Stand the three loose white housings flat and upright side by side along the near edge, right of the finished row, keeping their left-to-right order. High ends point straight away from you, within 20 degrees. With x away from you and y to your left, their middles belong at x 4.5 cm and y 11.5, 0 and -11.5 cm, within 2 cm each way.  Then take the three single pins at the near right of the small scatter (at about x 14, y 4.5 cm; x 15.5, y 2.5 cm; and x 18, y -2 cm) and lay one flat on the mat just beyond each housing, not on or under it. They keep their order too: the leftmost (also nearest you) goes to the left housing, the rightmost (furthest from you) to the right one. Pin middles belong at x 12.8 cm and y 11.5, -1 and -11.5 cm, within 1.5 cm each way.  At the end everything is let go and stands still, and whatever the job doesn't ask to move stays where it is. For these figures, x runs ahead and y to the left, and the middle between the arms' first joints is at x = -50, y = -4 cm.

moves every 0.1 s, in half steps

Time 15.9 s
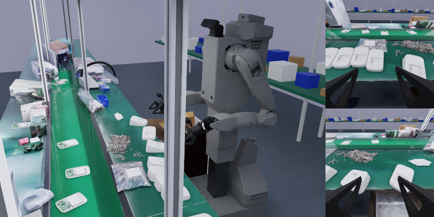C521 R479688744411536471468498595090e630678791 L520689624413537467465500594089e668678687

R502502482505492487500
R505502462509484473500 L498494500
R503494449512482470500 L498494500
R497482448511484474500 L498494500
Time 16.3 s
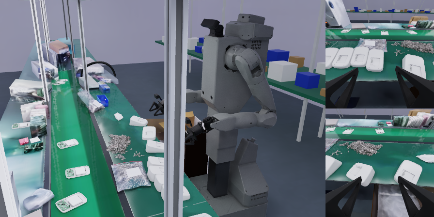C521 R480691738422554467460498592090e623680793 L520689624413537467465500594089e668678687

R500488444513486472500
R506500450515490473500
R497488462508494484500
R502498459514490477490e266446734
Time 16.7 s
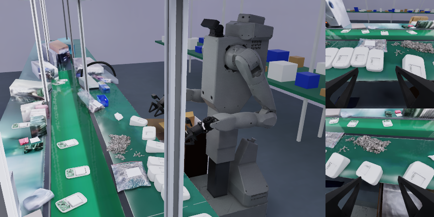C521 R480689729431563465455500589087e609683799 L520689624413537467465500594089e668678687

R509506449525484465490e207424727
R515510425529472458489e165402708
R519520416537464452494e133378686
R521528417545454454490e120356664
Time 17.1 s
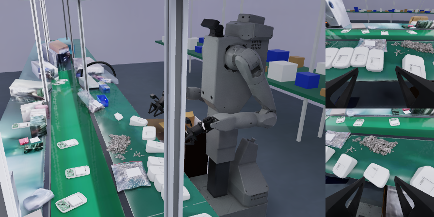C521 R481686719437566459449504586071e590680813 L520689624413537467465500594089e668678687

R521534417549444455493e110334639
R521542419551436461490e117318618
R520548420551430468494e127304596
R518554422552424472493e138292576
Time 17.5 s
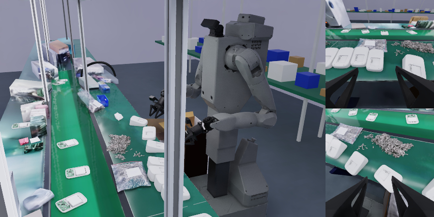C521 R483685705449571452435505576058e567675819 L520689624413537467465500594089e668678687

R513560423551418476500e148284555
R508566426550414480500e159278536
R504570427550408484500e170274518
R502576428549404486500e180270500
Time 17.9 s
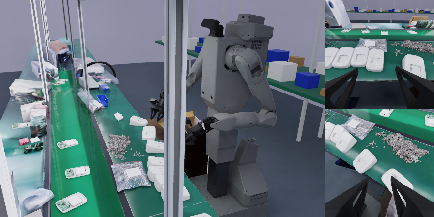C521 R486686694460574447423504563055e549668820 L520689624413537467465500594089e668678687

R497580429548398489500e189264483
R493588430548394491500e197258467
R488592435545392493500e205254452
R481588452545400495500e227258454
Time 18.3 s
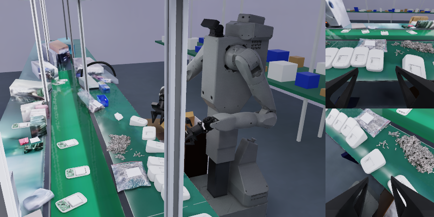C521 R490689683472577442412504547055e535661818 L520689624413537467465500594089e668678687

R474594463542400498500e241258447
R468596473541402500500e257262443
R461596482539406502500e274270439
R456592495538412503500e294282440
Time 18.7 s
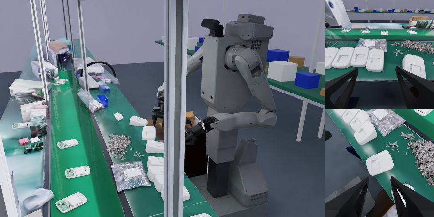C521 R493693676483579441405503531055e522653815 L520689624413537467465500594089e668678687

R452590509536422503500e320300446
R448586520534432504500e343320452
R446580528532442506500e366340460
R444574533528452505500e389362466
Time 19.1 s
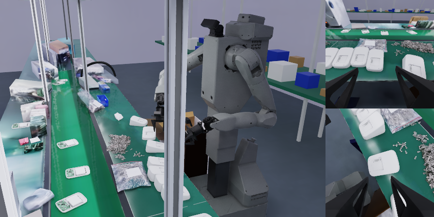C521 R493699673493582443401502515055e511643811 L520689624413537467465500594089e668678687

R444566533523462506500e410386471
R447550532519470505500e432408477
R454532526515478506500e449432481
R464512513509488504500e469454486
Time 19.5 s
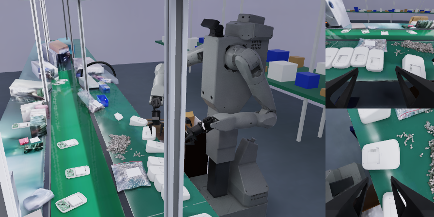C521 R488708679500587451400501501055e503632809 L520689624413537467465500594089e668678687

R478492498501496504500
R495488488
R508496494
R509500496
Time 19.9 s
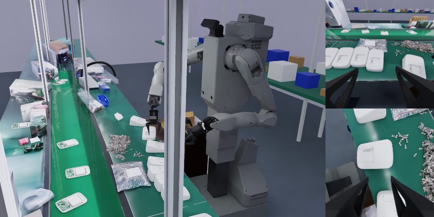C521 R485707678499587450400499501055e501630809 L520689624413537467465500594089e668678687

R507500496
R510500494
R507500496
R502500499
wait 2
R507526498
R514552495
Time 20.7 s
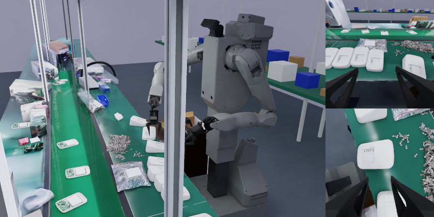C521 R485709678498586450400498501055e501631808 L520689624413537467465500594089e668678687

R517566496
R516564496
R504538491
R499520487e512526486
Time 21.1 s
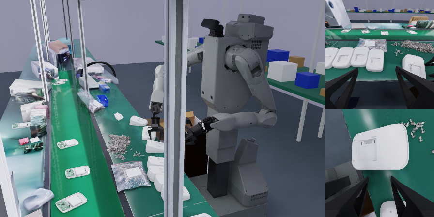C521 R488720678499587451400499500055e503635806 L520689624413537467465500594089e668678687

R496504483e508520485
R497498481
R496498474502494499500
R489490462502488499500
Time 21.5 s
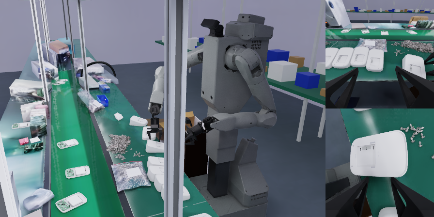C521 R487720674501587451400500498055e503637802 L520689624413537467465500594089e668678687

R482488448500480502500
R483488436498476501500e483498438
R488490433498476501500e488504435
R499498438498480500500
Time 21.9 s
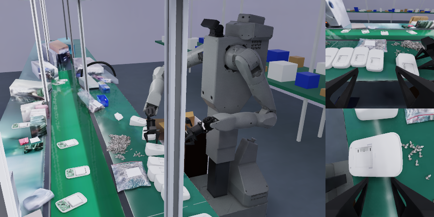C521 R484719664508587452402499483055e500636791 L520689624413537467465500594089e668678687

R505502448498482500500
R502498468500490502500
R499492473500494502500e507516479
R502496476500494500500e511520480
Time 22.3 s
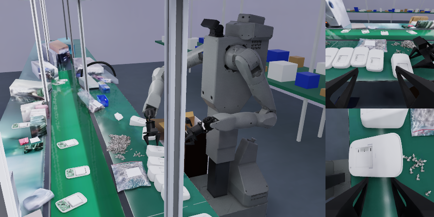C521 R484718657511587452403498474055e499636784 L520689624413537467465500594089e668678687

R506504477499496498500
R513510481500494498500
R511504482500494498500
R507500481500494500500
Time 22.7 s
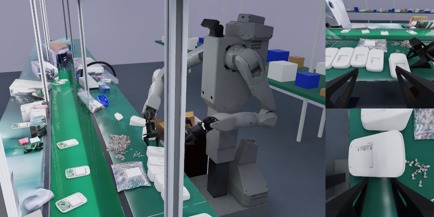C521 R486720654513587453404499472055e500638781 L520689624413537467465500594089e668678687

R505498481e508514484
R501496480498496500500e510516486
R503498486
R507506498
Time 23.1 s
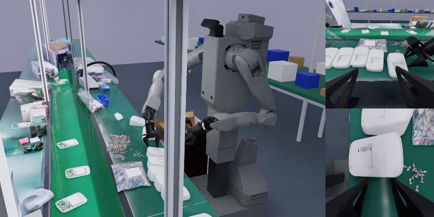C521 R485719652514587453405499470055e500640779 L520689624413537467465500594089e668678687

R504504499
hold
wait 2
R498492508
R496484517
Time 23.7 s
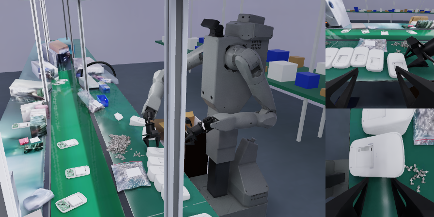C521 R486719652515587452405499469055e500639779 L520689624413537467465500594089e668678687

R491466518
R489452518
R483460516
R486474513500504502500
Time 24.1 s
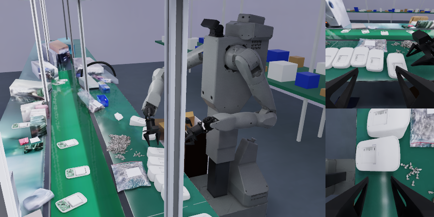C521 R486712654515587452405499468055e499637783 L520689624413537467465500594089e668678687

R494480533502512500500
R499474553502518499500
R498474572502522499500
R492478581504524499500
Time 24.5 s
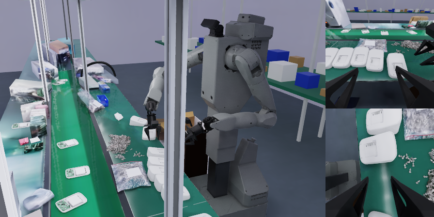C521 R486707663509587452402499479055e501637793 L520689624413537467465500594089e668678687

R495482583504522499500
R500484582504522499510
R500484582504522499510
R500486582505522497505
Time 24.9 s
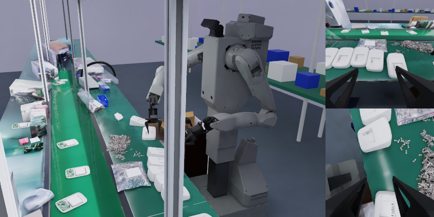C521 R485703678502588453400499494064e505637808 L520689624413537467465500594089e668678687

R502492583505522497506e521482573
R500494582504524499506e521478573
R499492584504522499500
R494490583504522501500
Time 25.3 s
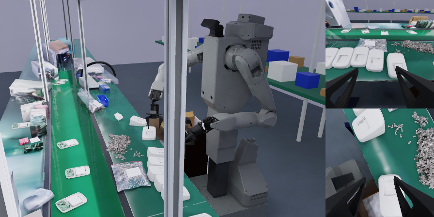C521 R485700692494589455401499510069e510634821 L520689624413537467465500594089e668678687

R499500586504522499500
R505506588505522497500e527470567
R505512586505522497500e523464564
R496506581504522499500
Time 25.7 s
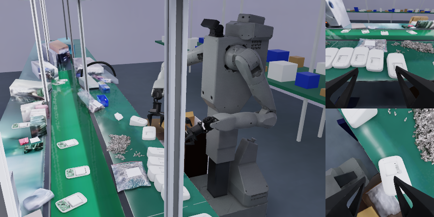C521 R486702708490591459403500525069e516631833 L520689624413537467465500594089e668678687

R485498568503520503500
R497504551502514499500
R508518541503510497500e506474526
R504518534502510499500e499472520
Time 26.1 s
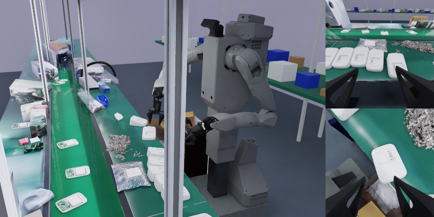C521 R487705718487592462406500534069e520627840 L520689624413537467465500594089e668678687

R495508530501510502500
R482496522499510504500
R491502520500508500500
R499506518e496480509
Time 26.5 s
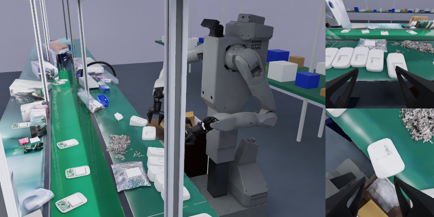C521 R485706722484592463408499539069e520625842 L520689624413537467465500594089e668678687

R499508518502506500500e492476506
R492500516501506502500
R483490510499506504500
R491496510
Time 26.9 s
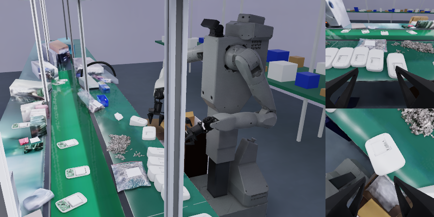C521 R485708724482592464409499542069e520622843 L520689624413537467465500594089e668678687

R496500509
R497498505e495488503
R495496503e494488500
R493494502
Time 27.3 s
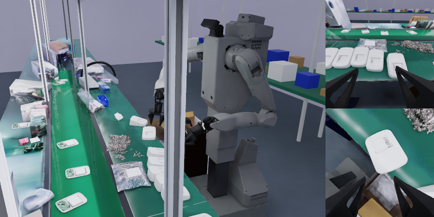C521 R487709725483592465409500542069e519621844 L520689624413537467465500594089e668678687

R487490501
R491494502
R497498503
hold
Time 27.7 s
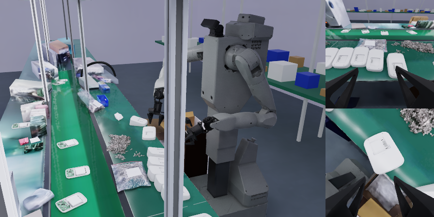C521 R485708725482592465409499542069e519621844 L520689624413537467465500594089e668678687

hold
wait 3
R493512504
R485526509
R487546509
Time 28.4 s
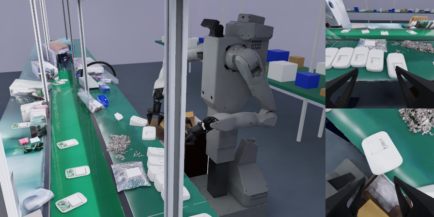C521 R483710727482592464410499543069e519621844 L520689624413537467465500594089e668678687

R492560506
R499548498
R507532487
R492510482
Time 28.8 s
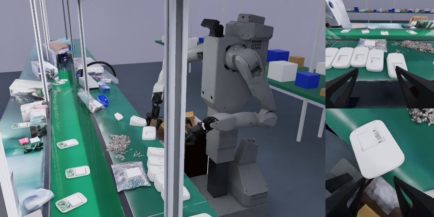C521 R481718728482592465410499544069e519623842 L520689624413537467465500594089e668678687

R479500476
R465498475500488500500
R457494473500478500500
R445494472501468502500
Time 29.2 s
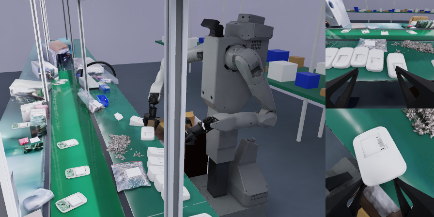C521 R476718723488592462406501533069e515623837 L520689624413537467465500594089e668678687

R445496472501464502500
R447496466501462504500
R453496459501462504500e469506453
R455498456501462504500e473514450
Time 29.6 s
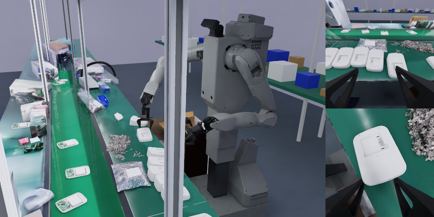C521 R466717718496592462400499507069e508621830 L520689624413537467465500594089e668678687

R467506452500462502500
R481512454500460498500
R478504447500460500500e474518438
R500500500500500500500
